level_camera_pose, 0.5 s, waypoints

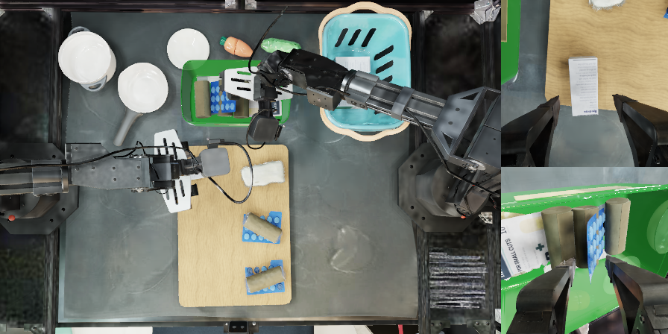R -15 791 190, -45 90 0, -90 -45 -1, 31. L -112 770 20, 22 97 3, 20 -1 -98, 56. Camera 868, 2 100 4, 100 -2 0
R496698298455590500410455499031 L472692255522597503520499402056

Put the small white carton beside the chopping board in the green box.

R502683298459591500410459515032 L473705256520598503519499402056
